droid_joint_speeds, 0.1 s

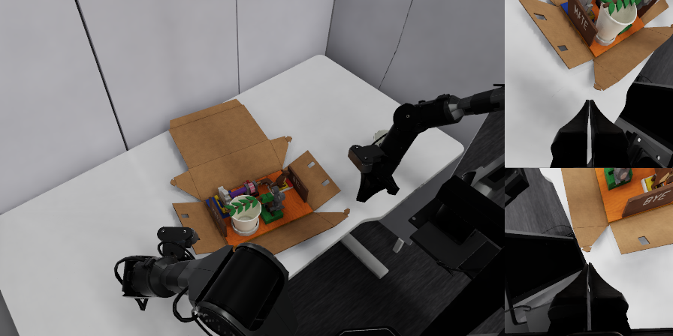R joints 17 79 -31 38 47 -74, 166 -146 81, -4 50 -87, 89 -38 -26, 0. L joints 22 88 -38 -37 55 91, 233 278 78, 12 -48 -87, -73 -64 25, 0. Camera -128 424 879, 51 -40 -76, -62 -79 0

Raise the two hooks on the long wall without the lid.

[0.23, 0.26, 0.13, 0.33, -0.39, -0.22, 1.00, -0.20, 0.21, 0.17, -0.28, -0.37, 0.19, 1.00]
